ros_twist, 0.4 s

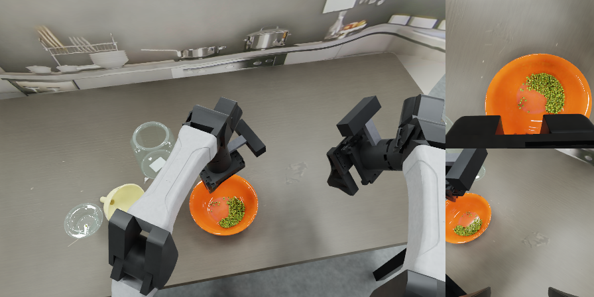R 318 -314 213, 55 38 -74, 58 -82 1, 74. L 387 -32 105, 7 -16 -98, -93 -38 0, 11. Camera -1 2 824, 57 -10 -82, -17 -99 0

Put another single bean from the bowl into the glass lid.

right_twist: {linear: {x: 0.000, y: 0.000, z: 0.000}, angular: {x: 0.00, y: 0.00, z: 0.00}}
right_gripper: {position: 0.074}
left_twist: {linear: {x: 0.001, y: -0.022, z: -0.037}, angular: {x: 0.03, y: 0.03, z: -0.02}}
left_gripper: {position: 0.011}
